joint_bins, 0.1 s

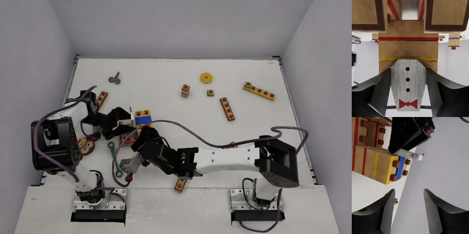R joints 79 97 61 6 32 -69, 201 118 194, 64 63 -45, 32 31 89, 45. L joints 8 93 52 -46 46 -90, 283 198 112, 11 -70 -71, 98 18 -2, 54. Camera -167 21 965, 49 -1 -87, 0 -100 1

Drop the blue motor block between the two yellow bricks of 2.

128 128 128 128 128 128 125 128 128 127 130 128 128 36
